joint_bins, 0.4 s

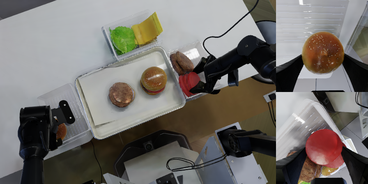R joints -13 91 -49 35 67 98, 247 -223 53, -2 53 -85, -77 53 35, 81. L joints -5 89 -57 16 68 71, 252 322 66, -7 32 -95, -99 -13 3, 85. Camera 162 27 756, 17 -6 -98, -34 -94 0

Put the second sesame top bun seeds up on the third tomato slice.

156 93 114 111 128 155 172 128 128 128 128 128 128 173
